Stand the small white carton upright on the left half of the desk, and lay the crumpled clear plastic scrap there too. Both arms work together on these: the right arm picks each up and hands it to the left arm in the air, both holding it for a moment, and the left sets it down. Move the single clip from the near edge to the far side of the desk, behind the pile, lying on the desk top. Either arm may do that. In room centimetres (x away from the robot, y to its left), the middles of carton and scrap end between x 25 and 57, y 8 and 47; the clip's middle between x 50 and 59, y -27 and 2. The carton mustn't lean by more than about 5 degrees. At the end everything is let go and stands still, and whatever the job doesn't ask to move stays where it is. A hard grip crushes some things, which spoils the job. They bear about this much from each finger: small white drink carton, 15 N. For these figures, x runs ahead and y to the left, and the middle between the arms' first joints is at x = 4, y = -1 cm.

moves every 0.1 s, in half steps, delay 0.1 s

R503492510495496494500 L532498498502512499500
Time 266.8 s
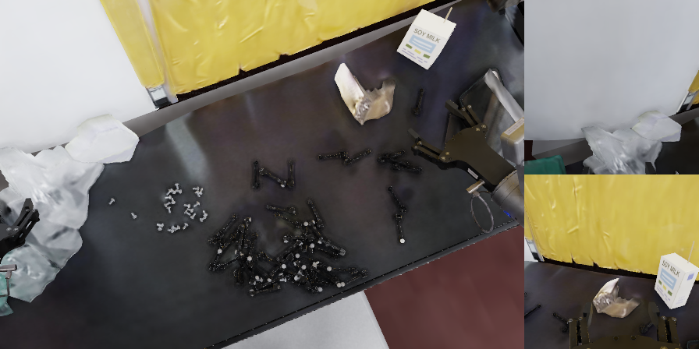C575 R566710327442529576580502560070e604687197 L406708294493559580600499510070e452697176

R506482521491494489500 L562496495506526498500
R504474522497494490500 L552500492504522499500
R504476522495494491500 L551504491503520498500
R507476525491492489500 L566498494505528496500
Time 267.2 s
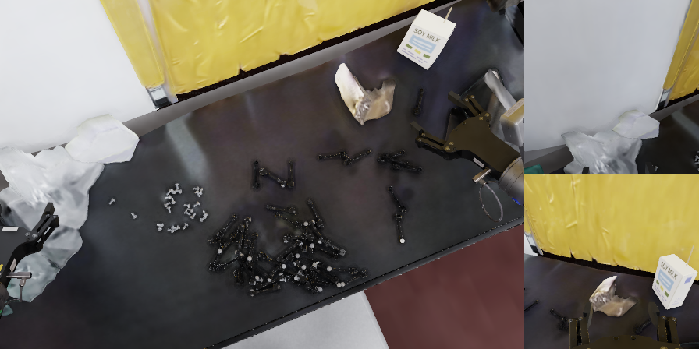C575 R567708330441538572578501563070e609688203 L418707293507556583600498493070e452696172

R504474522495494491500 L552500495503522498500
R504476525497494490500 L551500493504520499500
R505478526493492488500 L568498493506528498500
R506478524494494489500 L555500493503522498500
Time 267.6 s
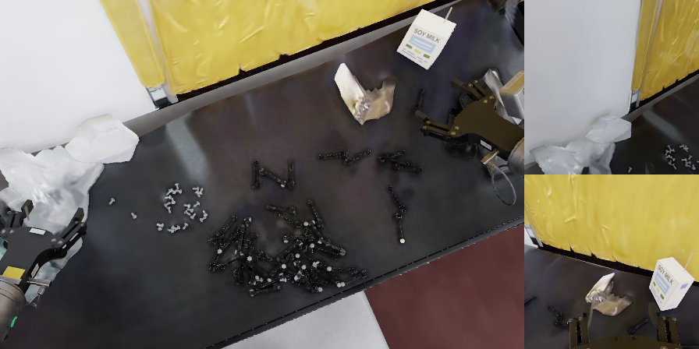C575 R568704335441547566574499567070e616687212 L431706292523552582597497475070e451694168

R507482525494494489500 L551502493503520498500
R508484529491494489500 L567498491506528498500
R505484526495494491500 L552500492503522498500
R504486528495494491500 L551502493503520498500
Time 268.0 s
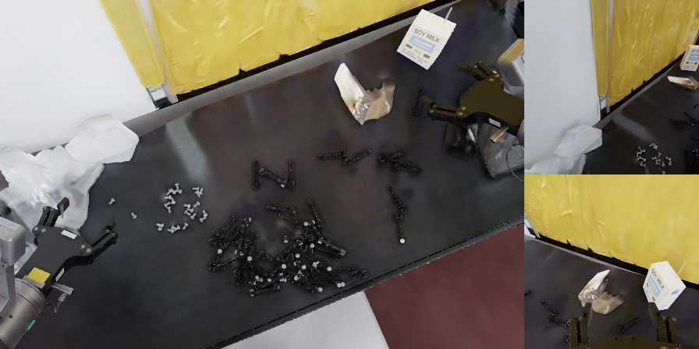C575 R570701339443554561572497570070e622685223 L441705291537550579591497460070e449693166

R507492532490494487500 L566500494506528498500
R506490528494494489500 L553500494503522498500
R506490531495494491500 L551500493503520498500e475486494
R509496534491492489500 L566496494508528497500e466484496
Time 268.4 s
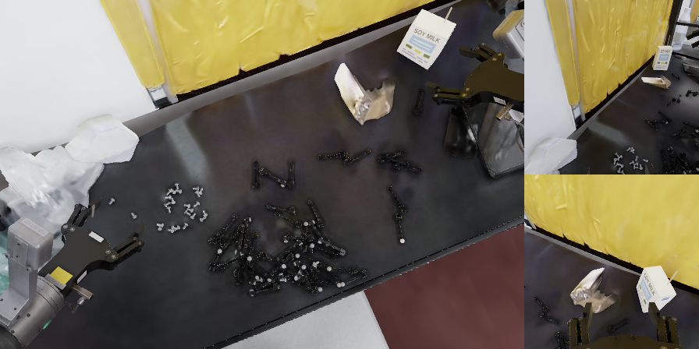C575 R571701345444562555569496573070e628680233 L453704290550545574583497445070e447692166

R509492531493494491500 L552502492504522499500
R510494533493494491500 L551500493503522498500
R508498537490492487500 L566496494506528498500
R510496533494496489500 L552498498504522499500e466486509
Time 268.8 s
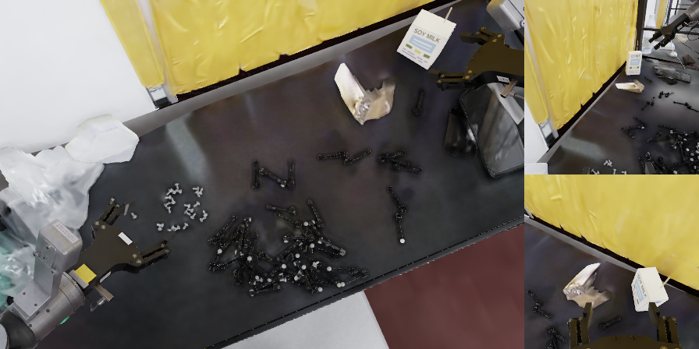C575 R573701351447570548564497576070e632674244 L466704288564542564572498430070e442690167

R509494534494496489500 L552498495504522499500e462482509
R508500537490492487500 L562500492504526499500
R510492533494494489500 L552498495503522498500
R510490533495496491500 L550496496506522498500e472490522
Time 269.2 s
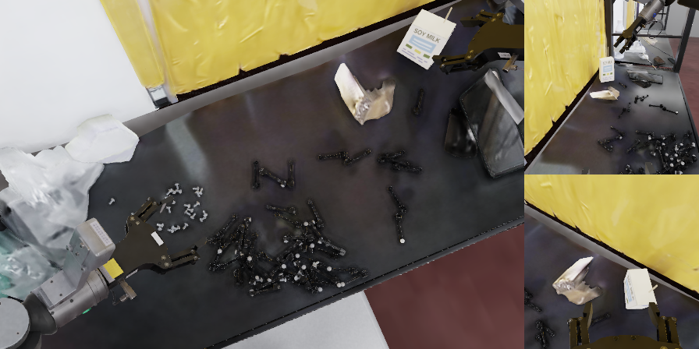C575 R575701357451576542561496579070e634666255 L477704287574539555560499420070e437688170

R509496531493494491500 L555496495506522498500e466488524
R510494533494496492500 L549500495504522499500
R507492522 L527498499503512500500
R505492519499498496500e500476523 L523498500502510499500
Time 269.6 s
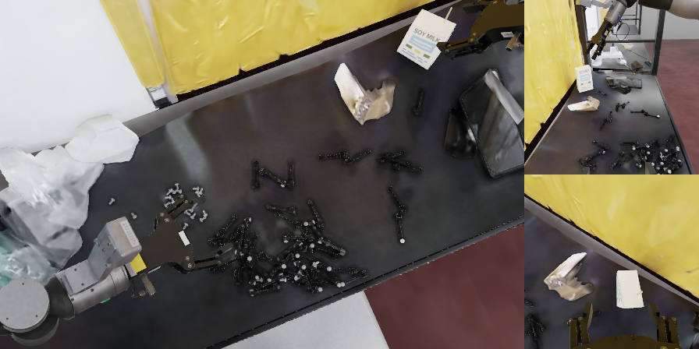C575 R576701362453580537559497581070e634660263 L486704286581537545548501412070e432687174

R505496516497496492500e497476525 L526498498502512499500e475488517
R508494519498498494500 L527498499503510500500e471482515
R504494518498498497500 L519502498503508500500
R503496513 L516500498502508499500
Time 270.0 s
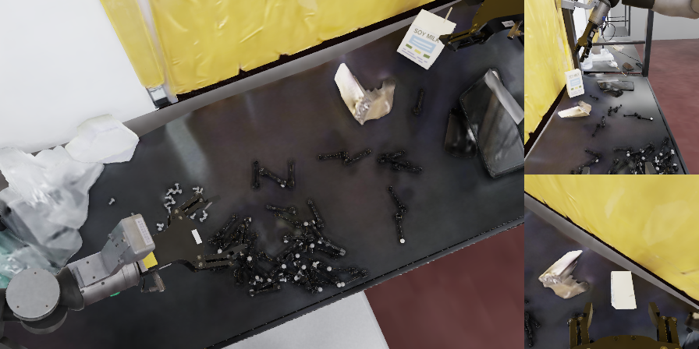C575 R577701364456583533556497582070e633657267 L491703286585535540542503409070e429686177

R501494512500500497500 L514498499502506499500
R502498509499498498500 L514496499502506499500e481488512
R499498508499498498500 L514498499502506499500e477484513
R500498510499500498500e497484512 L510502500501506502500
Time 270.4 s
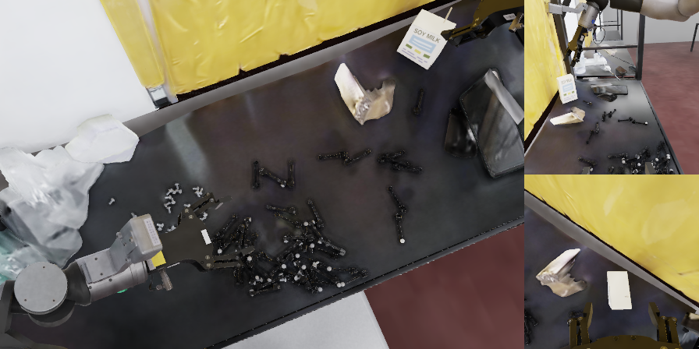C575 R578701366457584532556496583070e632656269 L494703285587534537538503408070e428685179

R499498506e502484509 L507500499
R506496505
R502496503
hold
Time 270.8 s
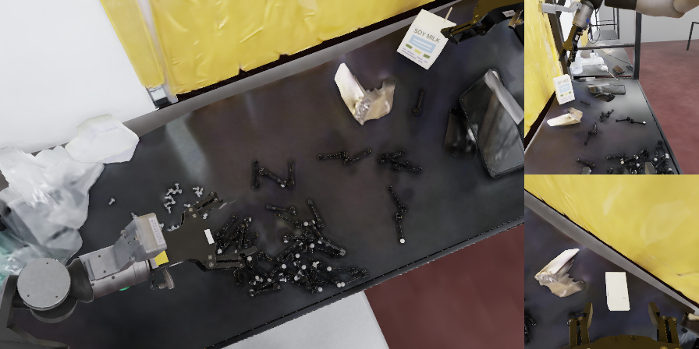C575 R578701367457585532555497583070e631655271 L495703285587534536537503407070e427684180

hold
R496528505500500500495
R492558509500500500495
R488560504499498498493
R490554500
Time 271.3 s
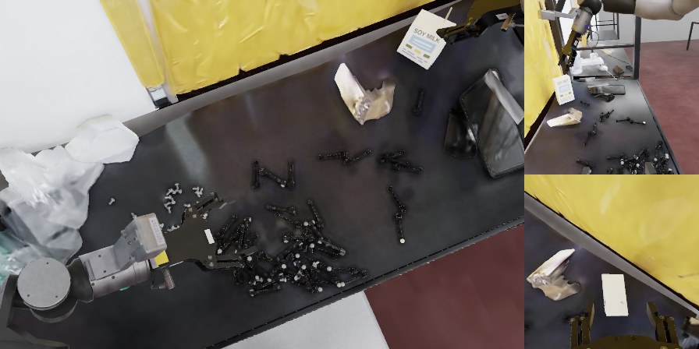C575 R577708368458585532555496583065e630657271 L495703285587534536537503407070e427684180

R492544503
R493542501
R494528499
R494524499
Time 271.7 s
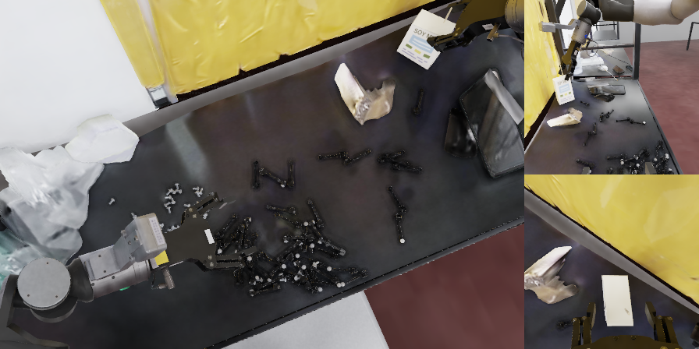C575 R576715369458585532555496583062e628661271 L495703285587534536537503407070e427684180

R496524501
R496524498
R497520500
R497518500
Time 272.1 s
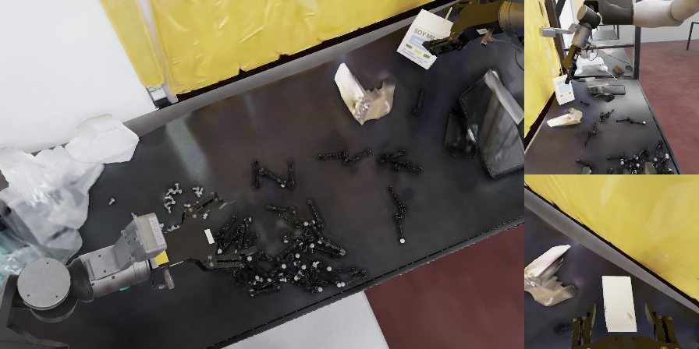C575 R575719370458585532555496583062e627662272 L495703285587534536537503407070e427684180

R496518501
R496518501
R497514500
R499506498498500501495
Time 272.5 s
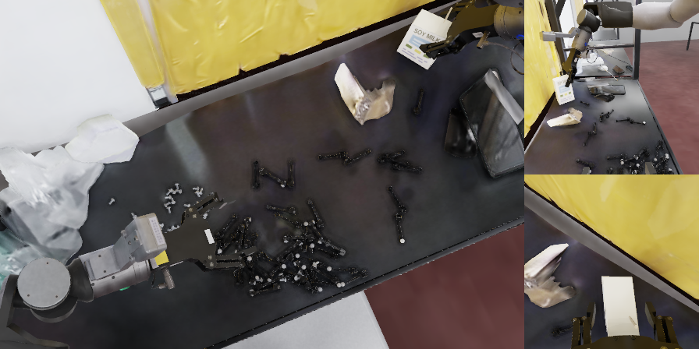C575 R575721370458585532555496583062e626663272 L495703285587534535537503407070e427684180

R499504498500500500495
R496502498500500500492
R496502498500500500492
R497500500500500500492
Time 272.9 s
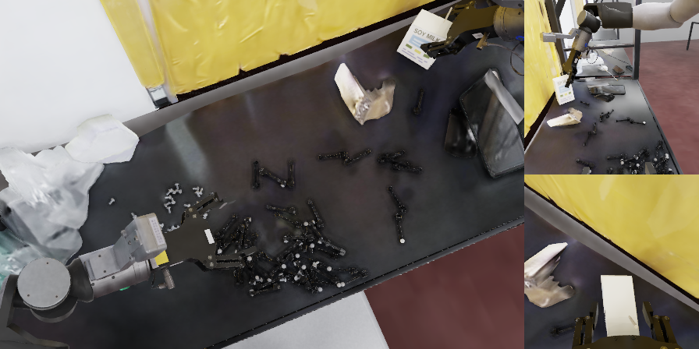C575 R575722370458585532555496583053e626663272 L495703285587534535537503407070e427684180

R499500498500500500492
R499500498500500500492
R500500500500500500492
R500500500500500500492
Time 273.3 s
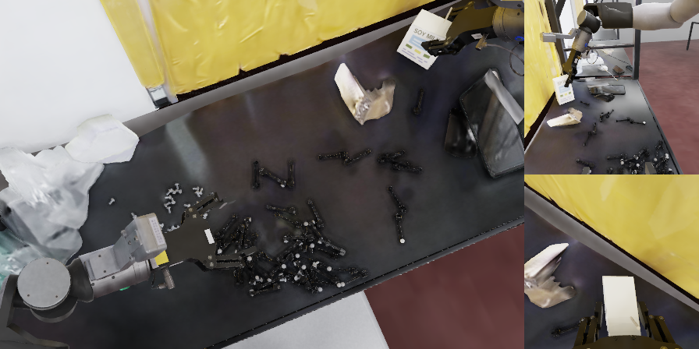C575 R575722370458585532555496583042e626663272 L495703285587534535537503407070e427684180

R500500500500500500492
R500500500500500500492
R500500500500500500492
R500500500500500500495
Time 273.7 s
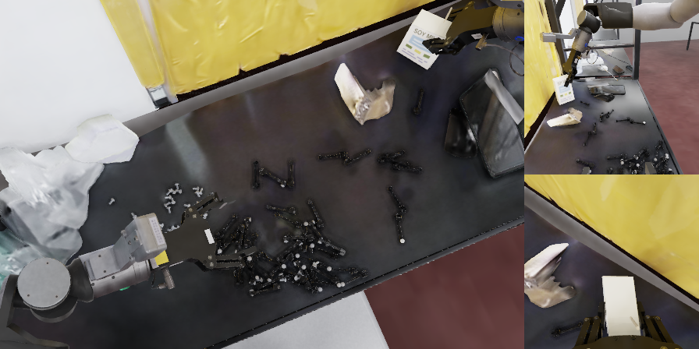C575 R575722370458585532555496583037e626663272 L495703285587534535537503407070e427684180

R500500500500500500495
R500500500500500500506
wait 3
R492458493
R486416485
